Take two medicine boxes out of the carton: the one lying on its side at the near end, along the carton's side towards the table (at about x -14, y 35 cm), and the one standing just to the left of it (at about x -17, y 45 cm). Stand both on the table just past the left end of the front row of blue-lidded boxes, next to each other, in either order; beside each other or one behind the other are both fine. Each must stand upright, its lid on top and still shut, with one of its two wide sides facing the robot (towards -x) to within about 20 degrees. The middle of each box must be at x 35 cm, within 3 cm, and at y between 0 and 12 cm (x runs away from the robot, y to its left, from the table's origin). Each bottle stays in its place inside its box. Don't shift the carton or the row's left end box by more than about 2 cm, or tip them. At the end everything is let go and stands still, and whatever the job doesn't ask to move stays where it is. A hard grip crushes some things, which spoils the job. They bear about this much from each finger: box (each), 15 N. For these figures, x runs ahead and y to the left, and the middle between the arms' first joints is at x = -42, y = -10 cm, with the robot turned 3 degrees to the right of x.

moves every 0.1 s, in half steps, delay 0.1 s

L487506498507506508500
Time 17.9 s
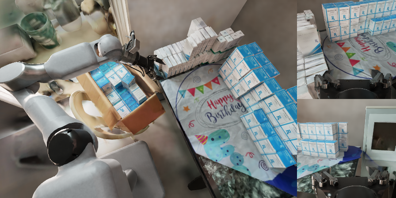C569 R594671172577528558560500420088e454678105 L522670348581558499499500400088e380626312

L474512495513514512500
L464516495520520517500
L456520495522522521500e494452498
L454518495522522521500e494446498
L452522494523522522500
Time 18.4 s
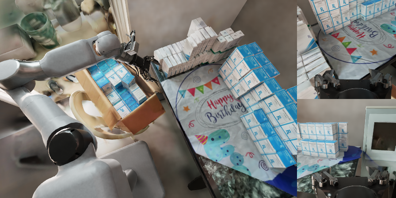C569 R594671172577528558560500420088e454678105 L513674347571571497480515403088e379621311

L453522492523524522500
L453520490523524522500
L453520492523522522495
L454520491523522522495
L453520490523524522500
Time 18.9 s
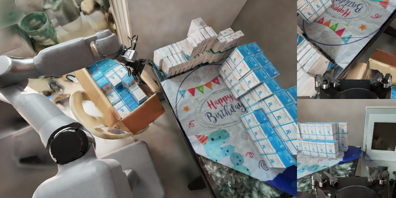C569 R594671172577528558560500420088e454678105 L500680346554584501456529415085e378614310

L453520490523524522500
L453520490520524523500e493506492
L453520490520524523500e493514492
L457524490523522520500
L454532488523524522500
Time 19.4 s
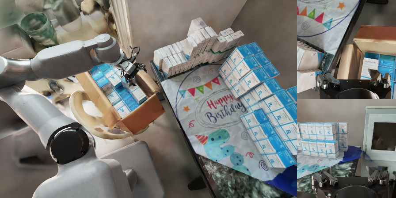C569 R594671172577528558560500420088e454678105 L488685346537592510434534433084e377613309

L456548485517522520500
L461558488515518516500e491514488
L470562490509510512500e492526491
L486554485502506504500
L490544493503504502500
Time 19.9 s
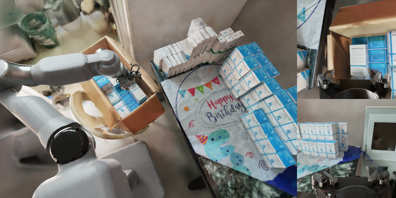C569 R594671172577528558560500420088e454678105 L481698344528594518422533447084e375614307

L491526496
L494522495e498520499
L496524499e498524499
L498524496
L498518499
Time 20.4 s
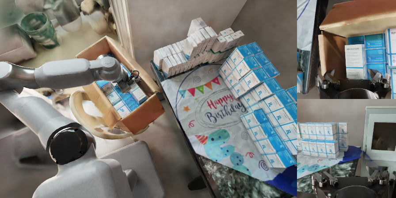C569 R594671172577528558560500420088e454678105 L479704343527595518421532448084e375616306

L499516502
L499516502
L497516500
L496516499
L497512500e500512500
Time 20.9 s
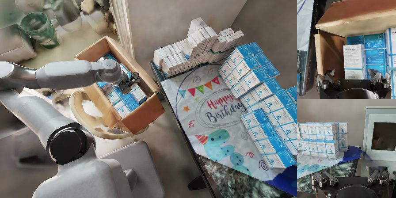C569 R594671172577528558560500420088e454678105 L479707343527595518421533448084e375616307

L499506502e500512500
L500502500
hold
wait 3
L500504493493498510500
L502506487487498518500
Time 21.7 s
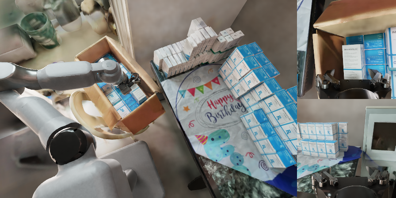C569 R594671172577528558560500420088e454678105 L478709342523596516420528447084e378617310

L514506485485500524500
L510510483481500528500
L514520491488500519500
L514532505495500506500
L505540504
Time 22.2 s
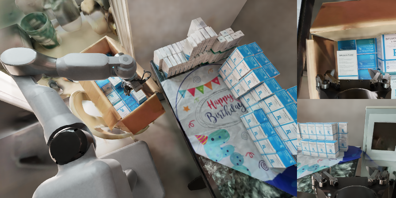C569 R594671172577528558560500420088e454678105 L481713340508600505417509444084e390616322

L502538504
L500536500
L500534497
L498522496
L500518497
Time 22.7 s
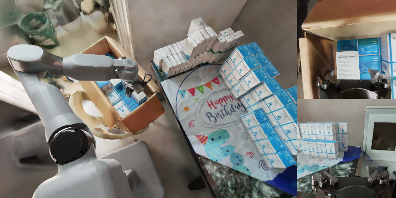C569 R594671172577528558560500420088e454678105 L481721340507600505417508444084e393616325

L503518500
L500518497
L498516499
L501510498
L498504496501502506500
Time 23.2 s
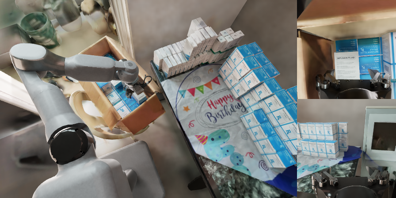C569 R594671172577528558560500420088e454678105 L481724340507600504417508444084e394616326

L495500494501506508500
L498496493500512510495e518508513
L502492494500514513495e527508518
L505496496501508508491
L505500496500504503491
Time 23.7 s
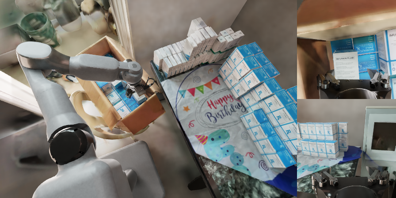C569 R594671172577528558560500420088e454678105 L480723339499600505413501451078e398617328

L501500498500500500491
L500500497500500500494
hold
hold
hold
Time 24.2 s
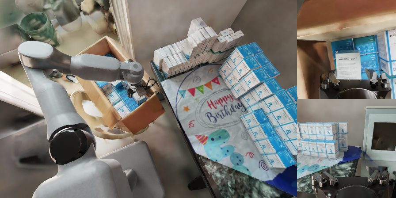C569 R594671172577528558560500420088e454678105 L480723339499600505413501451070e400617330

L502504497503498502500
L506506495506498505500
L516512489513496510495
L521514486517494510495
L514510485510500507491
L505504494503502502491
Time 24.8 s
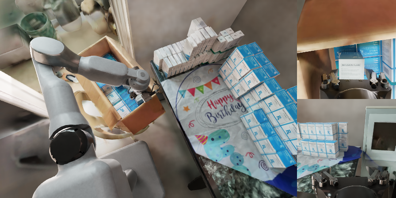C569 R594671172577528558560500420088e454678105 L483725337492599515415501447063e407616333

L500500500500500500491
L501500498500500500491
L501500498500500500491
L500500500500500500491
L502500501500500500495
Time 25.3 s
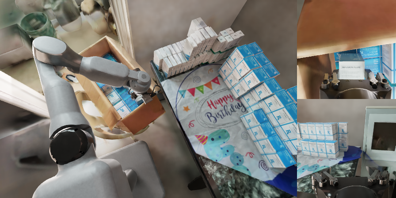C569 R594671172577528558560500420088e454678105 L483725337492598515415501447056e408616334

L500500500500500500495
L501482498500500500495
L500464500500500500506
L504436501
L503418502498500496500
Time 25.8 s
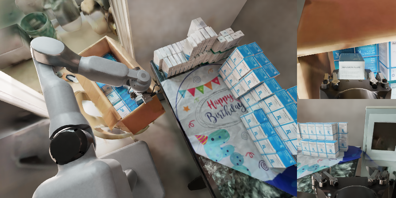C569 R594671172577528558560500420088e454678105 L482719336490598515415499447056e405617332

L509400502490498487500
L508388503483494482500
L508392506478492479500
L510400510474492475500
L509408512472490477500
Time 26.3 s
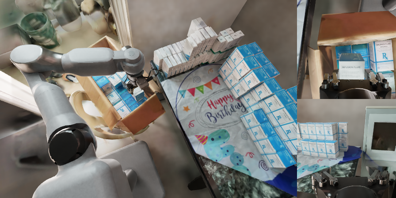C569 R594671172577528558560500420088e454678105 L483694334504600495416501446056e394617325

L512412511474490478500
L525416506473490480500
L536420502473490480500
L524454505486494489500
L506486509
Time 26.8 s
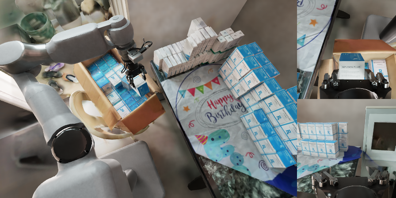C569 R594671172577528558560500420088e454678105 L489676334521594474420501440056e390610322

hold
hold
L502496501
hold
hold
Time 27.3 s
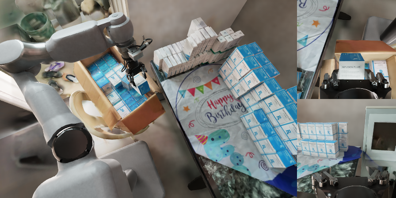C569 R594671172577528558560500420088e454678105 L489676334521594474420501440056e391609323

hold
hold
L518498493495500496500
L535496486492500491500
L553496482488498489500
L560494480488498489500e528532523
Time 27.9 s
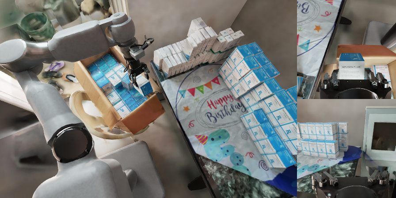C569 R594671172577528558560500420088e454678105 L495675331526591469421501439056e393611324

L564492478487498488500e531534526
L565490476485500486500
L566492479487498488500
L563494480486498489500
L564494478486500489500
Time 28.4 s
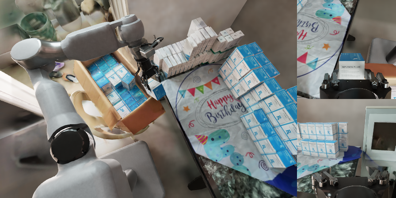C569 R594671172577528558560500420088e454678105 L512673325536583457422502438056e401615330

L564494481487500488500
L564496478487498488500
L561498478486498489500
L562502477486498489500
L563504480486498489500
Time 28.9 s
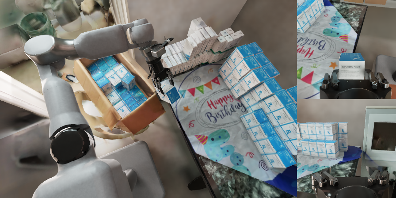C569 R594671172577528558560500420088e454678105 L528671319545572448422503437056e409616334

L560508477486500489500
L562510477486498489500
L561512478486498489500
L561514478486498489500
L561518478486498489500
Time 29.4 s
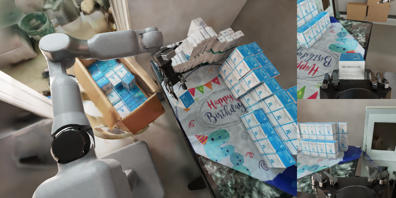C569 R594671172577528558560500420088e454678105 L545672313553559439423503436056e419617338

L560520477486500489500e549494514
L558522479486500489500e552492514
L560522483487498490500
L562522481487498490500
L558526479487498490500
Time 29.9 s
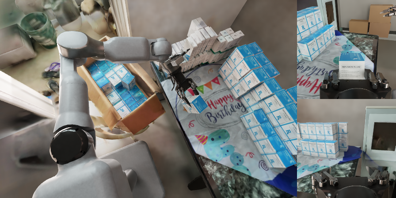C569 R594671172577528558560500420088e454678105 L561676306559545433424503435056e432618341

L558526479486498489500
L558526479484498491500
L560526480486498492500e570502503
L560526480487498490500e574498501
L559528482488498489500
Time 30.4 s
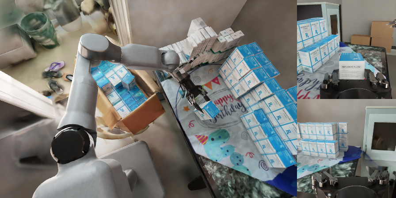C569 R594671172577528558560500420088e454678105 L576681300563529428425501434056e448622342

L560526483487498490500
L559528482487498490500
L560524480487498490500e579518484
L553528482492500494500e576510485
L541534486498502499500
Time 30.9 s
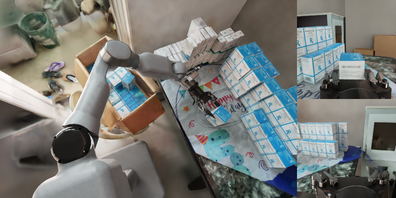C569 R594671172577528558560500420088e454678105 L591687294566515426425501433056e464626340

L533524492497498498500
L518516496
L515512496e529494492
L520510497e532490491
L515516494
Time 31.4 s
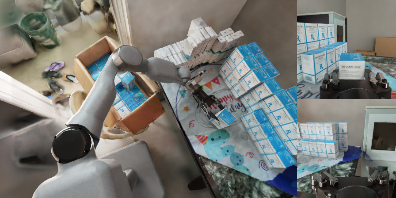C569 R594671172577528558560500420088e454678105 L597691293567513427426500433056e473629337

L511512496
L511510498
L511510496
L511508496
L511506496e522494491
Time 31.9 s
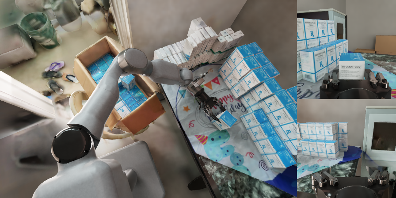C569 R594671172577528558560500420088e454678105 L599694292567514427426500433056e478629335

L507502498e518492493
L501504498
hold
hold
hold
L500498500501500498514
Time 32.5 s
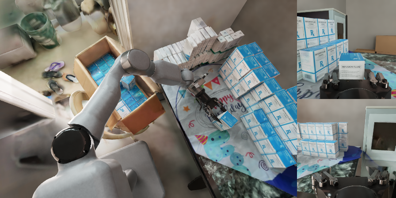C569 R594671172577528558560500420088e454678105 L600694291567513427426500433056e480629334

L500498500501500498512
L500500500500500500509
hold
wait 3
L499488502501490506506
L498472506500480510506
